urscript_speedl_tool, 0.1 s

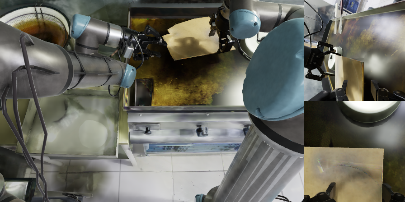R 255 684 566, -3 100 7, 27 7 -96, 83. L 34 651 515, 87 49 10, -43 83 -35, 46. Camera 926, 0 91 41, 100 0 0

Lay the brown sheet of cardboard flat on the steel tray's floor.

speedl(in_tool([0.000, 0.000, 0.000, 0.00, 0.00, 0.00]), a=5) # right
rq_move(16) # right
speedl(in_tool([-0.004, 0.004, 0.087, 0.00, 0.00, 0.00]), a=5) # left
rq_move(120) # left
